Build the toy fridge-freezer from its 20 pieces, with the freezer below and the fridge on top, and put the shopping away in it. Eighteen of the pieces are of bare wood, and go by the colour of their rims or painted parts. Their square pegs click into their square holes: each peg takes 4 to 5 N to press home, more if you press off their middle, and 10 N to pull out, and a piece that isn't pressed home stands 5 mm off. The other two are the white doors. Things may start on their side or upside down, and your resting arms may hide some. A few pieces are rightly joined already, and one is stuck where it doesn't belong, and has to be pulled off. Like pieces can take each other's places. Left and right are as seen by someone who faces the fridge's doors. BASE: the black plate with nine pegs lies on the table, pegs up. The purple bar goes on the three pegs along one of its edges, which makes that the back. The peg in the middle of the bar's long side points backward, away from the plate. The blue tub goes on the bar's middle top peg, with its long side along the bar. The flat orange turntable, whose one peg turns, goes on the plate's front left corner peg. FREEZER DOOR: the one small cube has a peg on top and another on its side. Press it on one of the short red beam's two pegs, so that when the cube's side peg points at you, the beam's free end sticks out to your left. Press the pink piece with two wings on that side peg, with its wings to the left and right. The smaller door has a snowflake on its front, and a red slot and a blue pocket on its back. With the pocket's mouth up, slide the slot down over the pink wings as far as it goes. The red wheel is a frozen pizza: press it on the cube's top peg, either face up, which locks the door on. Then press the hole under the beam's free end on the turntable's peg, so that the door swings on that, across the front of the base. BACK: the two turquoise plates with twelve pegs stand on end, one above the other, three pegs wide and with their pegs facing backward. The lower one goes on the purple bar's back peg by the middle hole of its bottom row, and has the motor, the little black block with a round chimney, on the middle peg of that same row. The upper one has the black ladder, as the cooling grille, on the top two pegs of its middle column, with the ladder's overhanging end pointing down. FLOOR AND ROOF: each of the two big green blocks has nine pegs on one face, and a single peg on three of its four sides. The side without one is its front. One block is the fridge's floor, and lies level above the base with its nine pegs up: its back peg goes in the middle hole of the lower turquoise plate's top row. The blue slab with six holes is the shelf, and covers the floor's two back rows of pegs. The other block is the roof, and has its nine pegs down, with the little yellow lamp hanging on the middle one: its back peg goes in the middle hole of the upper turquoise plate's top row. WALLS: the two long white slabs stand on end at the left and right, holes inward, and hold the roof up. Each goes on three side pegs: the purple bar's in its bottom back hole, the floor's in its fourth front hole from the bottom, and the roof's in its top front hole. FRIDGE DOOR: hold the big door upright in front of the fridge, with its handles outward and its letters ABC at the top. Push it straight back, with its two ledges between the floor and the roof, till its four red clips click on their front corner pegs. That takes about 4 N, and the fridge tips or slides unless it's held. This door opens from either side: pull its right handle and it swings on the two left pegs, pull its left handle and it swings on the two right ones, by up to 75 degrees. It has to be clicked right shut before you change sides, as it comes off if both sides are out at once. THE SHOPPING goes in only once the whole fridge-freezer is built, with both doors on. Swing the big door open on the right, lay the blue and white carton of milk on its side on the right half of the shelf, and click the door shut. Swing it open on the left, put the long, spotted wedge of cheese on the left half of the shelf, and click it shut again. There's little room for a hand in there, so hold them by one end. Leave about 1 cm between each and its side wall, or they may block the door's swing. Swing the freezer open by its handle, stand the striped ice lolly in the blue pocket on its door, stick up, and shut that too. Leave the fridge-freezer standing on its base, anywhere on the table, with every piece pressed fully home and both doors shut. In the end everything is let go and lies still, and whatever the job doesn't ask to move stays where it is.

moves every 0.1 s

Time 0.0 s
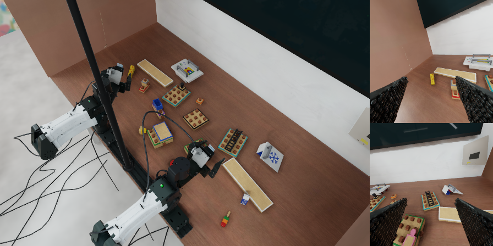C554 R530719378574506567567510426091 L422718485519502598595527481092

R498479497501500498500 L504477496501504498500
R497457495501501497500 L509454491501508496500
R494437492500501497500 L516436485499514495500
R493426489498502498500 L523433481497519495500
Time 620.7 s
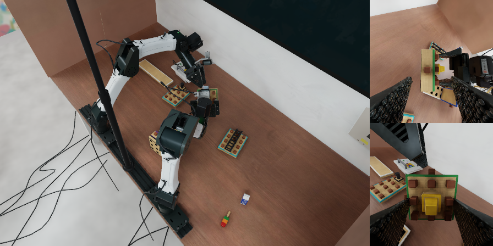C554 R527733455521532592597479485077 L521721468556560443475446420075

L499503499
L499503499
L499503499
L499503499
L499502500
L499502500
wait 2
L500506499498501500500
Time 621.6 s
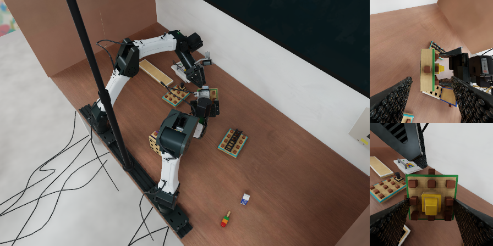C554 R527733455521532592597479485077 L520722467555560442476445420075

L501510497497501501500
L502513496496501501500
L502514495496501501500
L503512493497501501500
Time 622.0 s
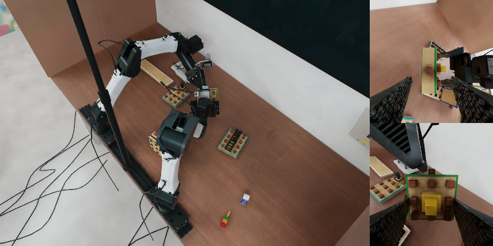C554 R527733455521532592597479485077 L521724467555558440475443422075

L503510492
L506511489
L508513488
L505512490
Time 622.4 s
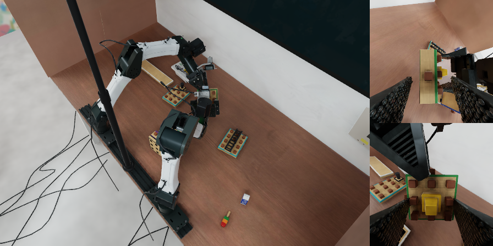C554 R527733455521532592597479485077 L524726464554558439474443422075

L504511491498499502500
L503511494499499502500
L502510494498499503500
L502509494
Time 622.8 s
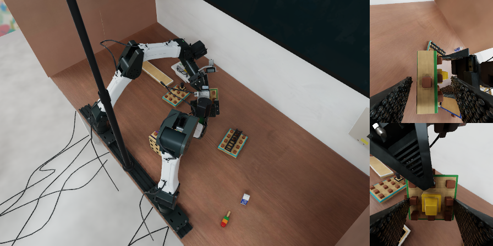C554 R527733455521532592597479485077 L525728462554557439474442423075

L503510495
L503508497500499501500
L504505498
L502504499
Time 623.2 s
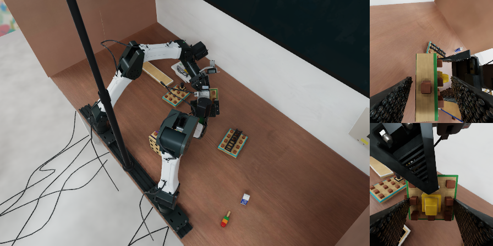C554 R527733455521532592597479485077 L526729461555557439474442423075

L501504500
L501503500
L501503500
L501503500
L501503500
L501503500
L501503501
L501503501
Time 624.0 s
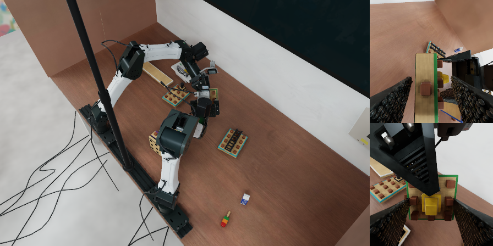C554 R527733455521532592597479485077 L526729461554557438474442423075

L500503501
L500502501
L500502501
L500502501
L500502501
L500502501
L500502501
hold
